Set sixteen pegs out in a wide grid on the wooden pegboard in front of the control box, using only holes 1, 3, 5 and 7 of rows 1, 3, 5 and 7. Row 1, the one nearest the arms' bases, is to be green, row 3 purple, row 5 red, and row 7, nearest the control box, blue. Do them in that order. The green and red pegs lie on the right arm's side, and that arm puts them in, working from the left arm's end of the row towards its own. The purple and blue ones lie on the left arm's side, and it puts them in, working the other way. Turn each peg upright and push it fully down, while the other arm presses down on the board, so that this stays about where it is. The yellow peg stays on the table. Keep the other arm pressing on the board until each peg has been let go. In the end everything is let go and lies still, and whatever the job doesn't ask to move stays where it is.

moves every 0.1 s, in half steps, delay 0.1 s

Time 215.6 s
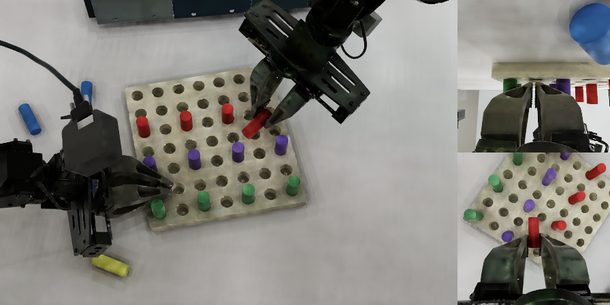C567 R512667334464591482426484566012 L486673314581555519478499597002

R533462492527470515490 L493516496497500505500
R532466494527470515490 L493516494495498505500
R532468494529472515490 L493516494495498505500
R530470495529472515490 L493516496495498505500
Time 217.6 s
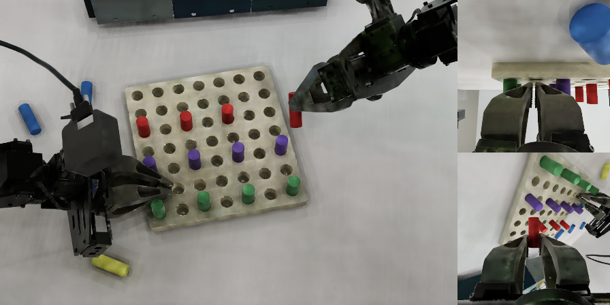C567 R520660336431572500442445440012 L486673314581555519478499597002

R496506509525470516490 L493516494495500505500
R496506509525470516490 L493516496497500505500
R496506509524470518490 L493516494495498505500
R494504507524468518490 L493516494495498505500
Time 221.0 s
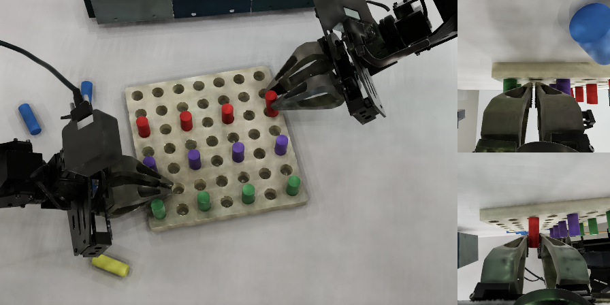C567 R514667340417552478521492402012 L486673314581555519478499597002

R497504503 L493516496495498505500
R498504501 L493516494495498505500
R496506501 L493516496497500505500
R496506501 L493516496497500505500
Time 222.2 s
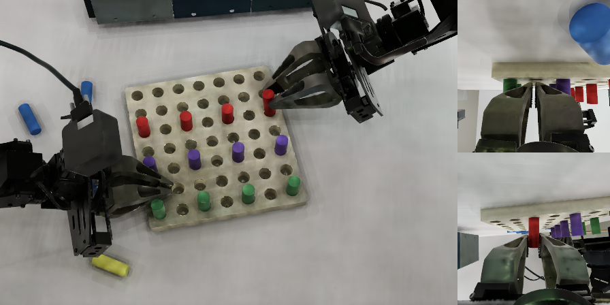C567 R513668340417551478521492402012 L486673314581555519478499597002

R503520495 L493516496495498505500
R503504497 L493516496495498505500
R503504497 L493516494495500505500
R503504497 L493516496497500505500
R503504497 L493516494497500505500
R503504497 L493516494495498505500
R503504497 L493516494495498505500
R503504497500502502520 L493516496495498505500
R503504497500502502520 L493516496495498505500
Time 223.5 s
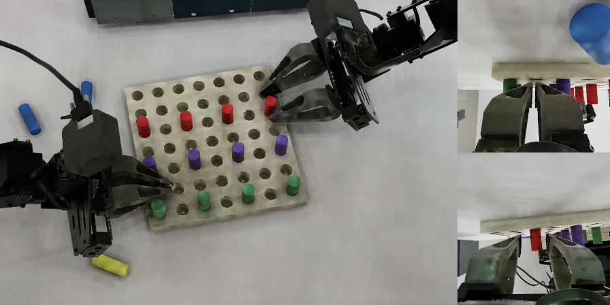C567 R513671340417552479520492402030 L486673314581555519478499597002

L493516496495498505500
R504486501 L493516496495498505500
R503474503502500500500 L493516494495500505500
R503464503 L493516494495500505500
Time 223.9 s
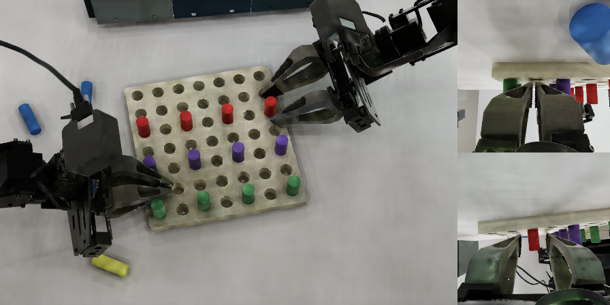C567 R514671339417551479520491402030 L486673314581555519478499597002

R503454505504498499500 L493516494497500505500
R505454503504500499500 L493516496497498505500
R505454505506500499500 L493516496495498505500
R505460505 L493516494495500505500
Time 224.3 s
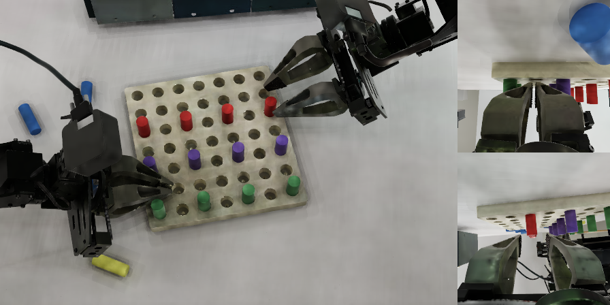C567 R514665339417551479520492402030 L486673314581555519478499597002

R499474494507498498500 L493516496495498505500
R497486481507498498500 L493516494495498505500
R495492472509498498500 L493516494495500505500
R491492469511498498500 L493516496497500505500
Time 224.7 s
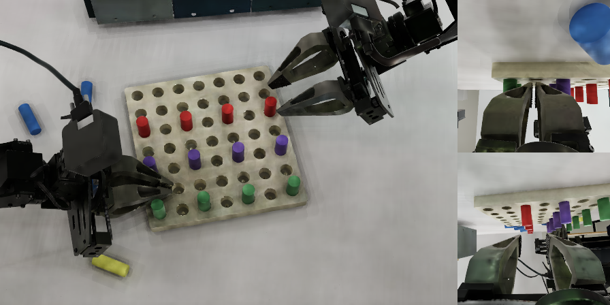C567 R515663337417553480519493402030 L486673314581555519478499597002

R489504479509498498475 L494510499
R487514486507498498475 L498504501498498501500
R490522491507500498488 L499500504500498500500
R490524491 L501496506
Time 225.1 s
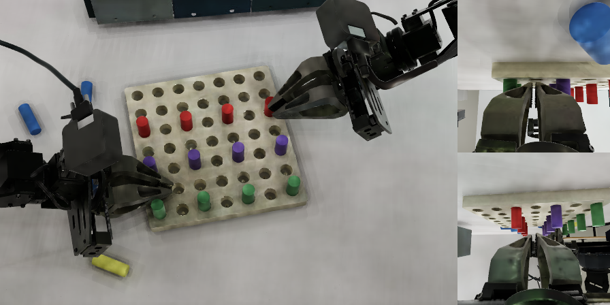C567 R515664334418554483519498402002 L486673314581555519478499597002

R492524492 L495486505503498503500
R489520493 L491476504506498508500
R489518493 L489468502508496508500
R487518493502496499500 L488468499506496510500
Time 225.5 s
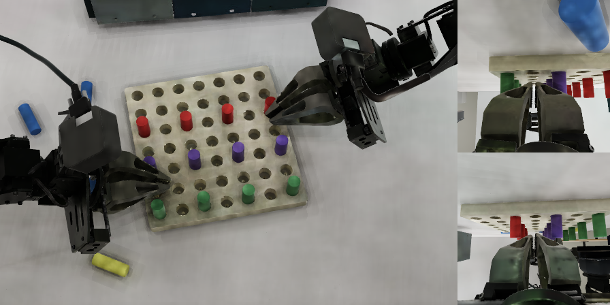C567 R514667334418555484519499402002 L485671315580557521477496597002

R489514495 L488474497504496507500
R491510496 L490472500508496510500
R491510496 L490470500510496511500
R490510498 L492468500511494513500
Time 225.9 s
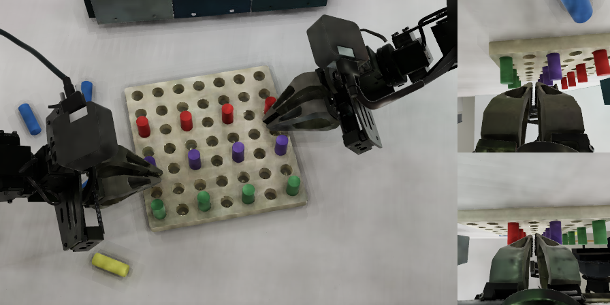C567 R513669333418555484519499402002 L483666315576560526475490596002

R490510498 L490468500513494514500
R488508497 L492472500511496513500
R492508498 L489472503511494513507
R492508500 L487472503513492514507
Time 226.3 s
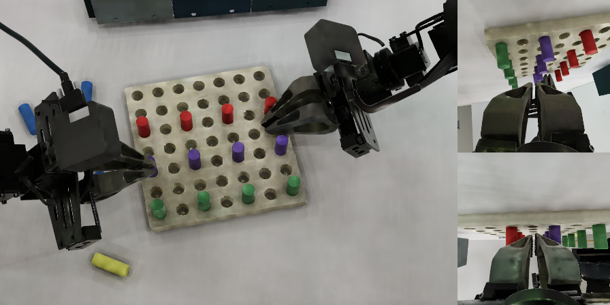C567 R513671333418555483519499402002 L482660315570563532474481595003

R492508500 L486470505513492514505
R492508500 L485470504513492514500
R493508502 L487476503509492513500
R494508501 L482480506509490513506
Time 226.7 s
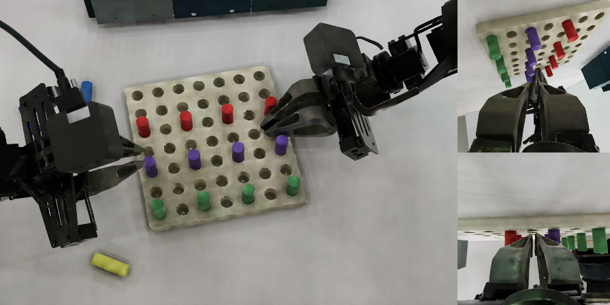C567 R513672332418555483519498402002 L480655316564565541472471591007

R496510499 L480480507509488515507
R497510497500498498500 L475478510509484515500
R498514493 L473480508509484515500
R499512494 L480486505506488510500
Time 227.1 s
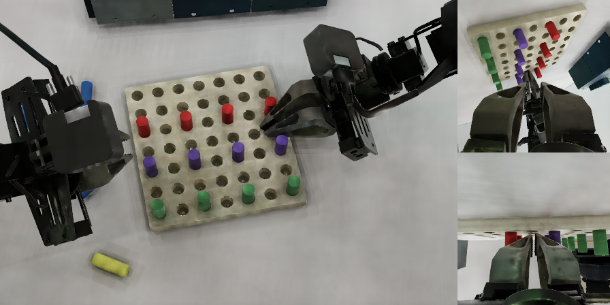C567 R513672332418555483519499402002 L476651317555568549469462587013

R500518492499496496500 L478500507499488512506
R501522488497496495500 L473512508494484515506
R501526486498496493500 L469518511491482518500
R501526486498496493500 L477514511494484515500
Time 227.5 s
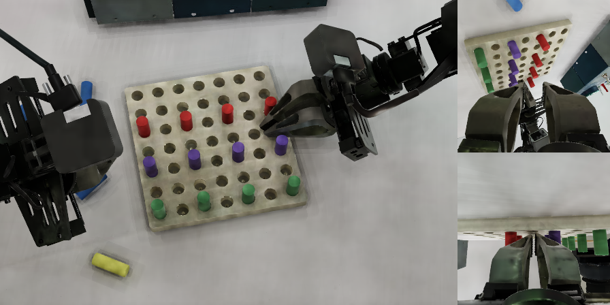C567 R513672332418555483519499402002 L472651317545572552466460585018

R501526486498496493500 L483516512492486517507
R501526486498496493500 L486520513489484518507
R501526486498496493500 L485526513487484521500
R501524486498496493500 L489520510490488514500
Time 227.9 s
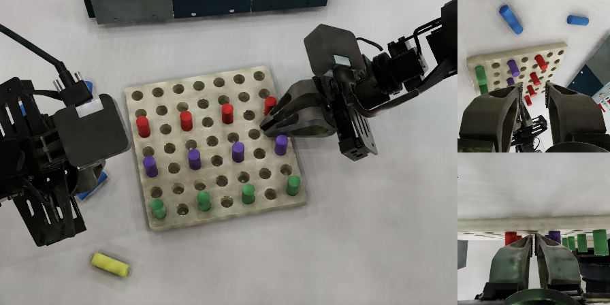C567 R513672332418555483519499402002 L468654318532579551463460584024

R501524486498496493500 L491520510488488516507
R501524486498496493500 L491522512486486517507
R501526486498496493500 L493526511483486520500
R501526486498496493500 L495524511483484519500
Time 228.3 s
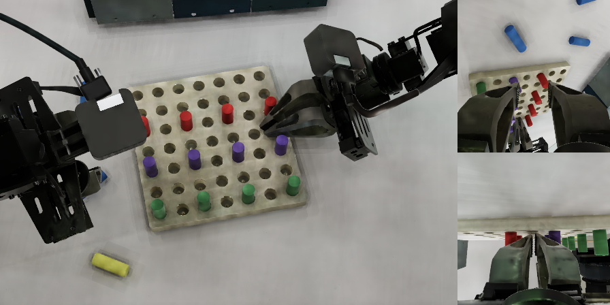C567 R513672332418555483519499402002 L466659318520586546462463585030

R501526486498496493500 L496522509483484519500
R501524486498496493500 L494520507484484517500
R501524486498496493500 L498514508488488514500
R501524486498496493500 L498512508489488512500
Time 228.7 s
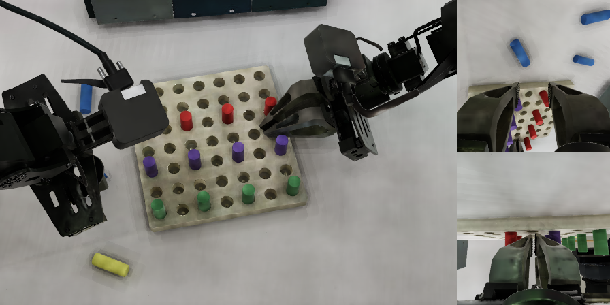C567 R513672332418555483519499402002 L464663318507592538459468585031

R501526486498496493500 L498512508487486511500
R501526486498496493500 L498512508487486511500
R501526486498496493500 L500512508487488511500
R501524486498496493500 L502508509490492508500
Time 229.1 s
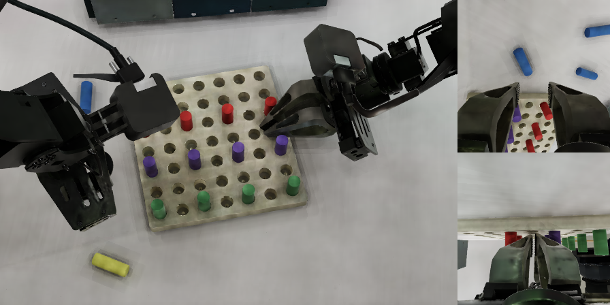C567 R513672332418555483519499402002 L463665318497595531455472585031

R501524486498496493500 L502508509490490508500
R501524486498496493500 L501508506489488510500
R501526486498496493500 L501508506487488509500
R501526486498496493500 L502508507487488509500
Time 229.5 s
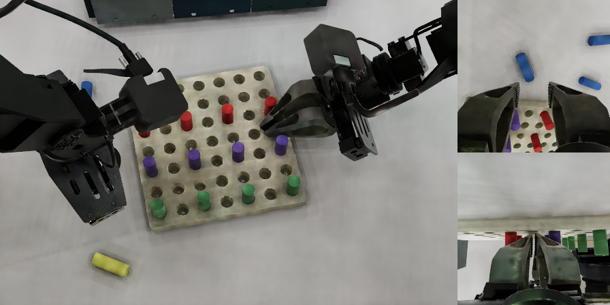C567 R513672332418555483519499402002 L463667318491597523452475584031

R501524486498496493500 L502506507490490508500
R501524486498496493500 L501508506490488508500
R501524486498496493500 L502508507488486507500
R501526486498496493500 L502506507488488507500
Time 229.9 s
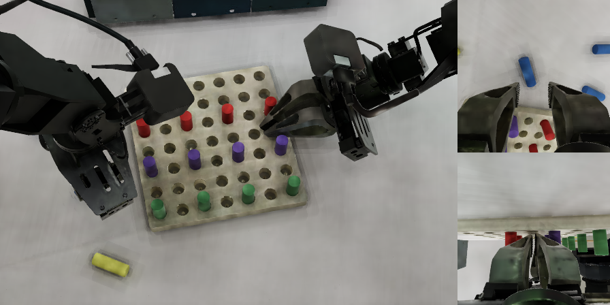C567 R513672332418555483519499402002 L463669318485598515448479582031

R501526486498496493500 L502504509488488505500
R501526486498496493500 L502504509488488505500
R501524486498496493500 L500504508491490504500
R501524486498496493500 L500502508493492504500
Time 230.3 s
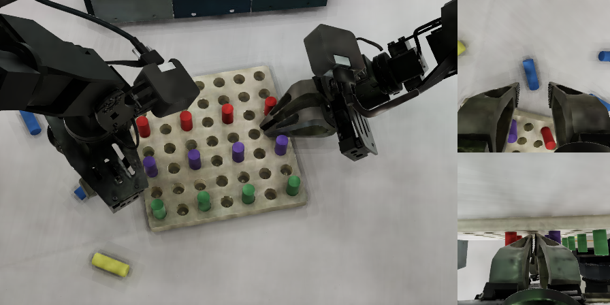C567 R513672332418555483519499402002 L463670317480598506443483581031

R501524486498496493500 L498500510498494501500
R501526486498496493500 L498498510
R501526486498496493500 L498496510
R501526486498496493500 L497496512
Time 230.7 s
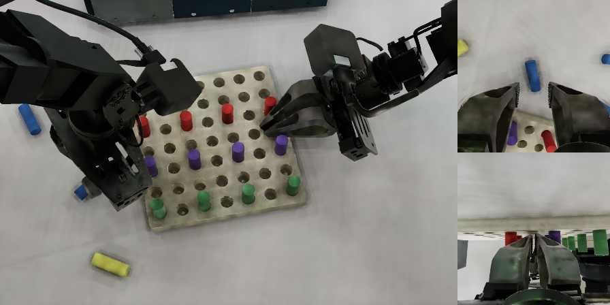C567 R513672332418555483519499402002 L463670317479598503442485580031

R501524486498496493500 L497496512
R501524486498496493500 L498496510
R501524486498496493500 L499498506
R501526486498496493500
R501526486498496493500
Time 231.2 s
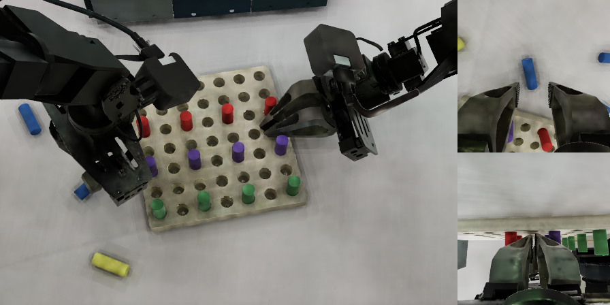C567 R513672332418555483519499402002 L463670318479598504441484579031

R501526486498496493500
R501524486498496493500 L500504500495494503500
R501524486498496493500 L500506500488490505500
R501524486498496493500 L499510498480482507500
R501526486498496493500 L499512498474476506500
R501526486498496493500 L499512496472478505500
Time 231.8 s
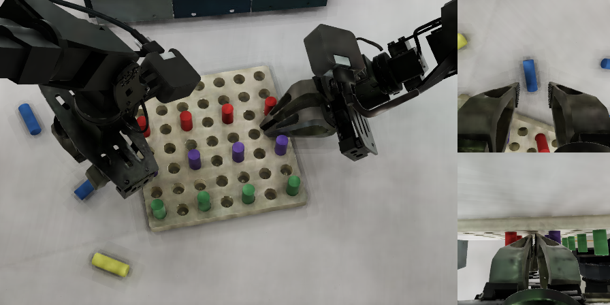C567 R513672332418555483519499402002 L463671318476597494436489576031

R501524486498496493500 L501510496474480504500
R501524486498496493500 L501510496481484503500
R501524486498496493500 L501510496485488503500
R501526486498496493500 L500514498492492500500
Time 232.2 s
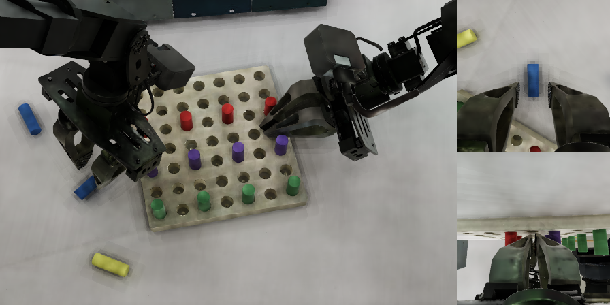C567 R513672332418555483519499402002 L463673317475594478427497569031

R501526486498496493500 L502520499
R501526486498496493500 L500522498
R501524486498496493500 L500522498
R501524486498496493500 L502514499500500500470
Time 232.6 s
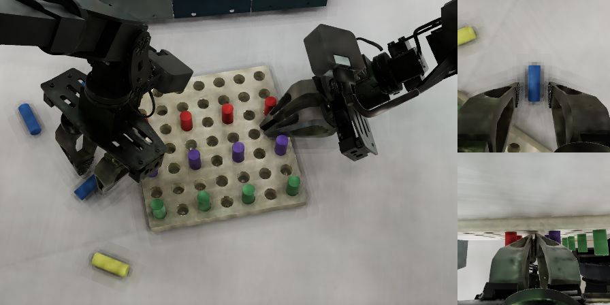C567 R513672332418555483519499402002 L463677317475593474426499567031

R501524486498496493500 L500506498500500500470
R501526486498496493500 L503506495498500500482
R501526486498496493500 L506506491498502500490
R501524486498496493500 L506506491498502500490
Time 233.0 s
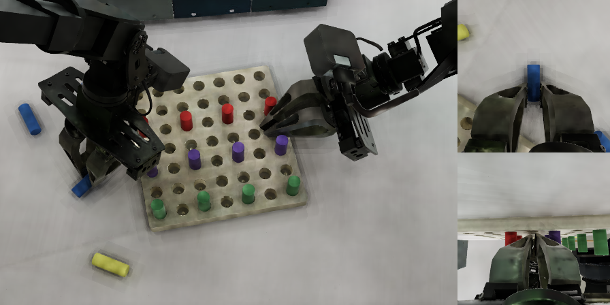C567 R513672332418555483519499402002 L462677318475594475425498566012

R501524486498496493500 L506506491498502500490
R501524486498496493500 L508486494502504492490
R501526486498496493500 L511464497505506487490
R501526486498496493500 L521448507512508474490
R501526486498496493500 L527438515519512465490
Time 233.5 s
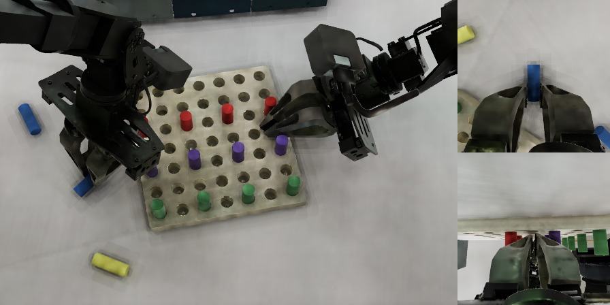C567 R513672332418555483519499402002 L463675318480595477427501569012

R501524486498496493500 L536446523522512462490
R501524486498496493500 L543452527522510462490
R501524486498496493500 L539466524518508469490
R501526486498496493500 L534474521514506475490
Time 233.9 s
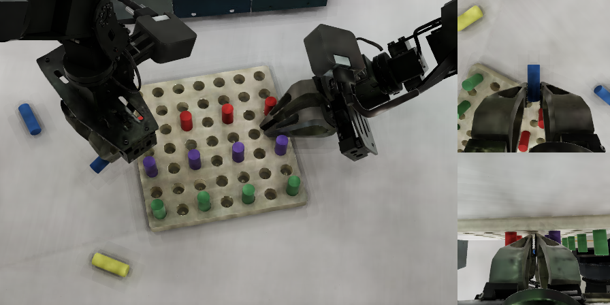C567 R513672332418555483519499402002 L470666322500599489434508575012

R501526486498496493500 L531480518512506478490
R501526486498496493500 L527482517512506478490
R501524486498496493500 L527484517512504478490
R501524486498496493500 L527484517511504480490
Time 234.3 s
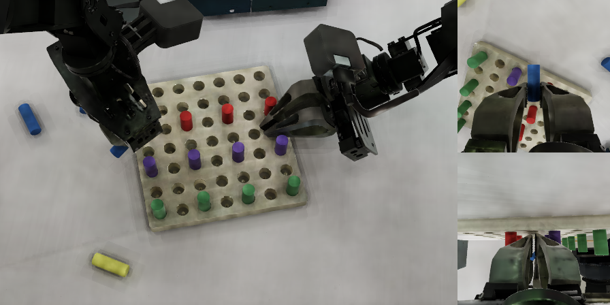C567 R513672332418555483519499402002 L475664326513599495439511578012

R501524486498496493500 L528484519511504480490
R501526486498496493500 L529486517511506480490
R501526486498496493500 L528486519512506478490
R501526486498496493500 L528486519512504478490
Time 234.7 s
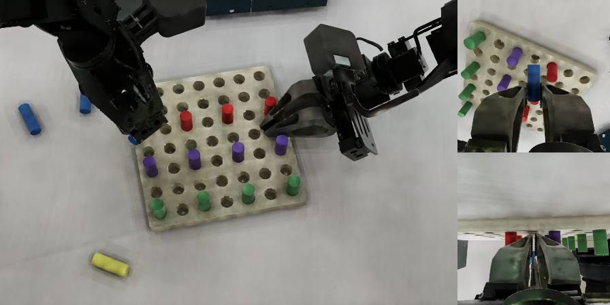C567 R513672332418555483519499402002 L480662329524597500444514582012

R501524486498496493500 L529488517511504480490
R501524486498496493500 L529488517511504480490
R501524486498496493500 L529492517511504480490
R501526486498496493500 L529494517509504480490
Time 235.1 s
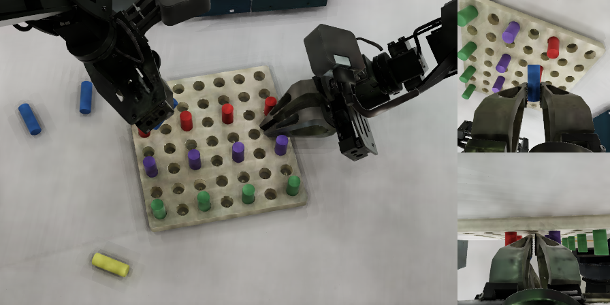C567 R513672332418555483519499402002 L485660333536593506449514585012

R501526486498496493500 L527498517509504480490
R501526486498496493500 L527498515509504482490
R501524486498496493500 L528496519509502482490
R501524486498496493500 L528496519509504480490
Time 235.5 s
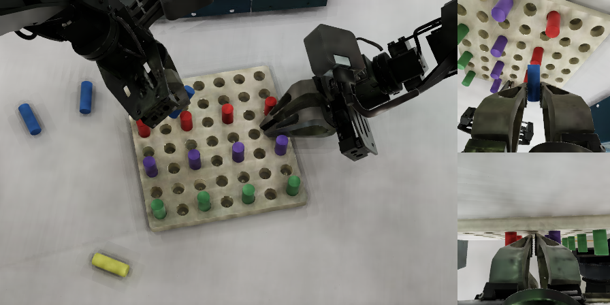C567 R513672332418555483519499402002 L490660336547588510455515588012

R501524486498496493500 L529496524509504480490
R501526486498496493500 L529496524509502480490
R501526486498496493500 L530496522509504480490
R501526486498496493500 L532496522510504478490
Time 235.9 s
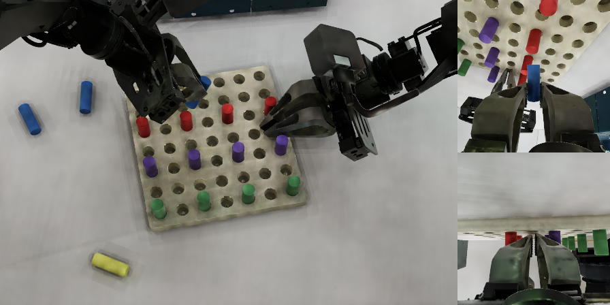C567 R513672332418555483519499402002 L495660340557581513460514590012

R501524486498496493500 L532496522510504478490
R501524486498496493500 L530494522509504480490
R501524486498496493500 L530496522509504480490
R501526486498496493500 L532498522510504478490
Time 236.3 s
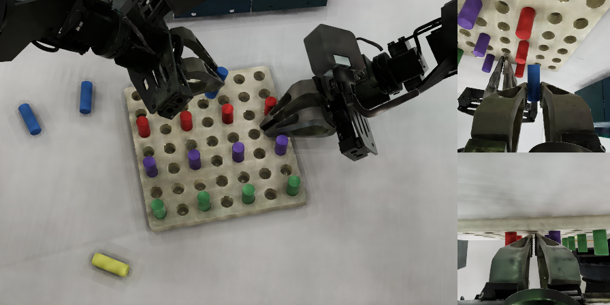C567 R513672332418555483519499402002 L500660343567573515465513593012

R501526486498496493500 L532500522510504478490
R501526486498496493500 L532498522510504478490
R501524486498496493500 L528498521509504480490
R501524486498496493500 L524500518509504482490
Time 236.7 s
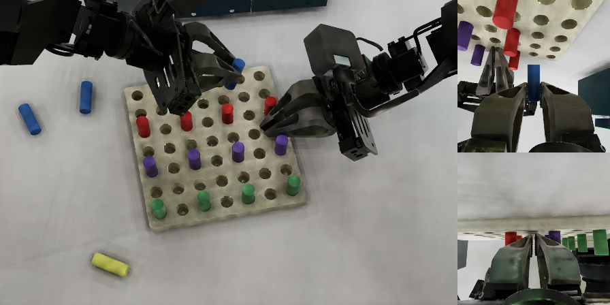C567 R513672332418555483519499402002 L505661347576563517470511595012

R501524486498496493500 L522502518509504482490
R501526486498496493500 L520502517508504483490
R501526486498496493500 L516498512505504487490
R501526486498496493500 L512500511505502487490
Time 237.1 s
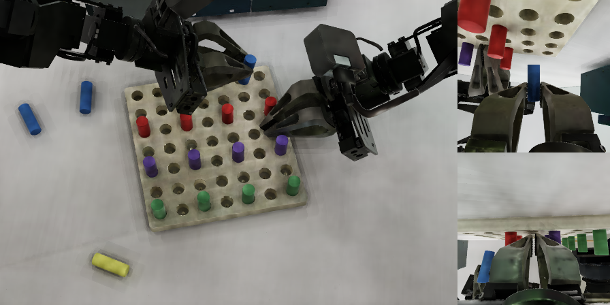C567 R513672332418555483519499402002 L508663349582555517473509596012

R501524486498496493500 L512502511507502487490
R501524486498496493500 L510504511505502489490
R501524486498496493500 L510502509505502489490
R501526486498496493500 L507498506504502491490
